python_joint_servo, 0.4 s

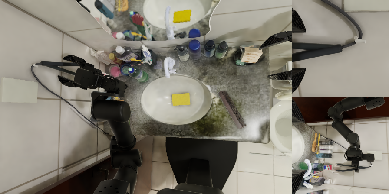R joints -41 -44 21 -77 -39 10 100, 447 -187 361, -24 95 -18, 97 24 0, 84. L joints -12 12 6 -127 15 44 75, 449 518 398, 31 95 0, 95 -31 1, 65. Camera 308 -5 982, 5 29 -95, 2 -96 -29
right.servo_j([-0.710, -0.770, 0.375, -1.350, -0.688, 0.175, 1.741])
right.gripper.move(0.084)
left.servo_j([-0.214, 0.205, 0.110, -2.213, 0.262, 0.764, 1.301])
left.gripper.move(0.065)

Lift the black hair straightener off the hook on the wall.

left.servo_j([-0.231, 0.231, 0.149, -2.169, 0.275, 0.747, 1.266])
left.gripper.move(0.066)
